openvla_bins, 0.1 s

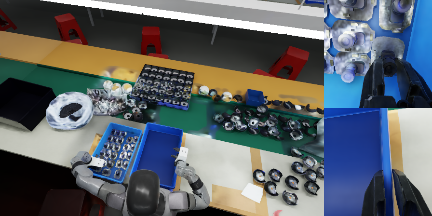R 107 292 1032, 4 -17 98, 96 27 1, 11. L -418 378 1059, 16 65 75, -20 76 -62, 15. Camera 1120, 3 -62 -79

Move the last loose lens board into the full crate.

128 128 128 128 128 128 0 128 128 128 128 128 128 0
